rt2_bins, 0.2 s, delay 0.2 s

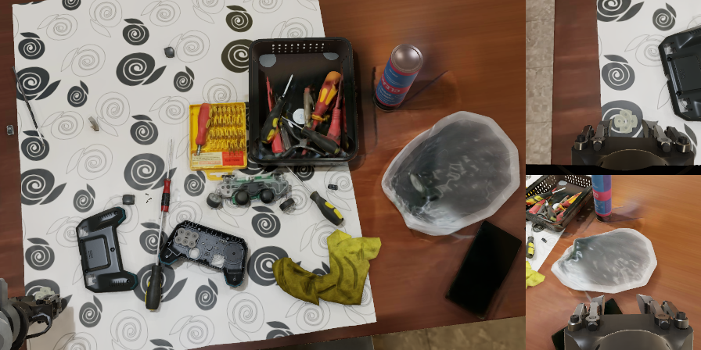R 296 -461 174, 53 19 -83, 36 -93 2, 48. L 309 362 12, 30 -2 -95, -8 -100 0, 46. Camera 164 -5 1172, 26 -4 -96, -14 -99 0

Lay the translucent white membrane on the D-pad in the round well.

0 128 128 128 128 128 128 120 128 128 127 128 128 128 124
